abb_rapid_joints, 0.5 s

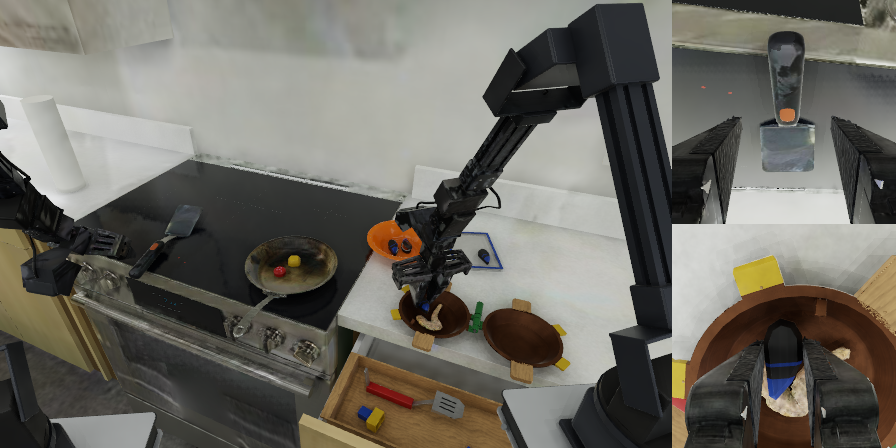R joints 14 35 26 0 17 0, 383 -202 34, 18 4 -98, 21 -98 0, 22. L joints 21 39 11 -69 22 -79, 519 421 87, 56 -16 -81, 28 96 1, 53. Camera -186 16 596, 84 -6 -54, -8 -100 0
T_ROB_R: MoveAbsJ [13.8,35.0,25.9,-0.5,16.6,0.2], vmax, fine, tool0;
T_ROB_R: g_MoveTo 22.2;
T_ROB_L: MoveAbsJ [20.5,38.7,11.3,-68.9,22.1,-78.9], vmax, fine, tool0;
T_ROB_L: g_MoveTo 53.1;

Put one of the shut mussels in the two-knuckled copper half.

T_ROB_R: MoveAbsJ [14.0,35.4,26.1,-1.0,16.6,0.6], vmax, fine, tool0;
T_ROB_R: g_MoveTo 13.4;
T_ROB_L: g_MoveTo 54.3;
